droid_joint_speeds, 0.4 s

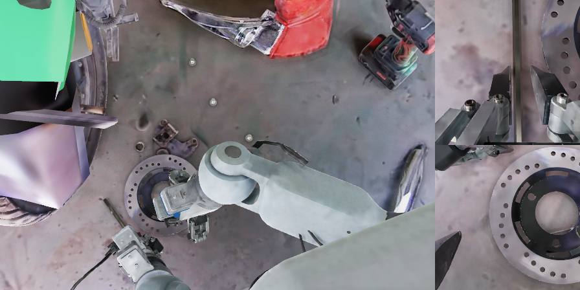R joints -60 82 -17 90 -50 -39 -63, 256 103 74, 1 35 -94, 100 1 2, 101. L joints 92 -69 -4 -95 -43 13 -40, 248 215 12, 51 15 -85, 29 -96 0, 18. Camera 117 67 1201, 21 -8 -97, -35 -94 0

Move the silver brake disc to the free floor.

[-0.04, 0.09, 0.07, -0.03, -0.17, 0.07, -0.09, 0.00, 0.00, 0.00, 0.00, 0.00, 0.00, 0.00, 0.00, 0.81]
